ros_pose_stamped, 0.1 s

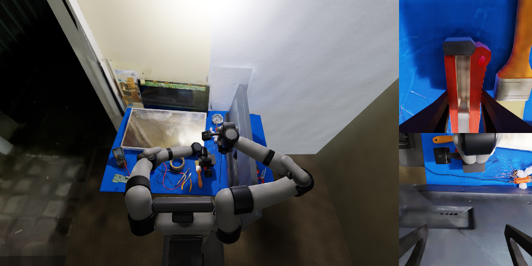R 362 -164 332, 0 0 -100, 100 3 0, 89. L 382 -91 19, 0 0 -100, -8 100 0, 34. Camera -139 -47 1247, 53 0 -85, 1 -100 0
right_pose: {position: {x: 0.3620, y: -0.1641, z: 0.3324}, orientation: {x: -0.698, y: -0.716, z: -0.003, w: 0.000}}
right_gripper: {position: 0.0893}
left_pose: {position: {x: 0.3816, y: -0.0908, z: 0.0186}, orientation: {x: 0.042, y: -0.999, z: 0.001, w: 0.001}}
left_gripper: {position: 0.0339}

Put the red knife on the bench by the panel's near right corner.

left_pose: {position: {x: 0.3817, y: -0.0910, z: 0.0184}, orientation: {x: 0.042, y: -0.999, z: 0.001, w: 0.001}}
left_gripper: {position: 0.0496}
